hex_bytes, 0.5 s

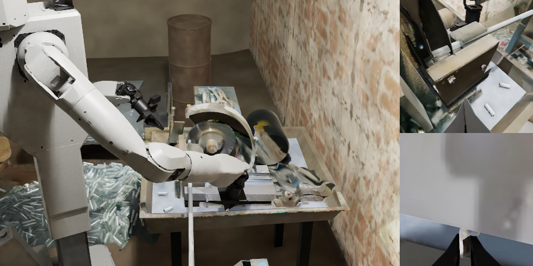R 110 1258 1582, -18 96 23, 96 13 23, 11. L -159 1011 1798, 69 52 -50, -58 -1 -82, 0. Camera 1260, 0 50 87, 100 0 0

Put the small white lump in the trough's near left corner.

8068016D380380A7F7FFF8B272B6E46BA7858C8FE4
